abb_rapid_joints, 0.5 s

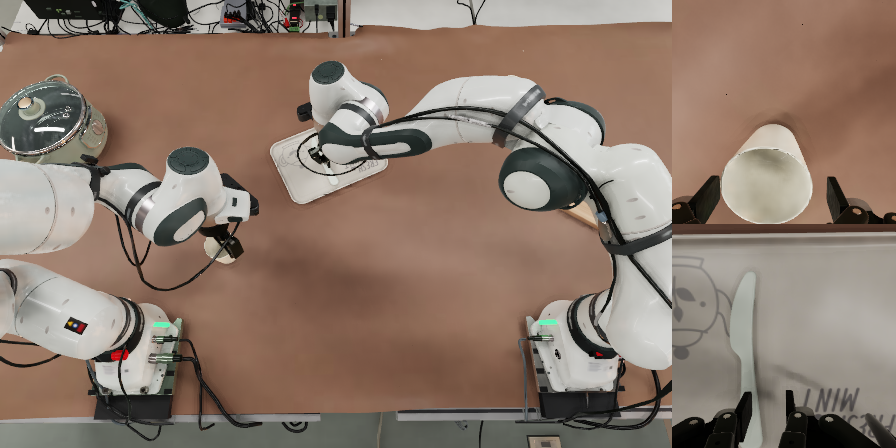R joints 40 55 15 -73 -15 125 32, 472 47 36, 0 -1 -100, 42 -91 1, 32. L joints -23 -15 -25 -169 -12 147 6, 205 329 84, -11 8 -99, -67 -74 1, 89. Camera -120 34 1040, 37 1 -93, 0 -100 -1
T_ROB_R: MoveAbsJ [40.0,54.7,14.7,-72.6,-15.1,124.8,32.5], vmax, fine, tool0;
T_ROB_R: g_MoveTo 32.2;
T_ROB_L: MoveAbsJ [-23.0,-14.9,-24.8,-169.4,-12.3,147.4,6.5], vmax, fine, tool0;
T_ROB_L: g_MoveTo 89.4;

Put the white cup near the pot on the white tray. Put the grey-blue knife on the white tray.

T_ROB_R: MoveAbsJ [26.2,27.5,14.1,-117.0,-12.2,143.7,35.0], vmax, fine, tool0;
T_ROB_R: g_MoveTo 41.9;
T_ROB_L: MoveAbsJ [-21.0,-11.0,-25.6,-169.9,-9.9,151.7,5.3], vmax, fine, tool0;
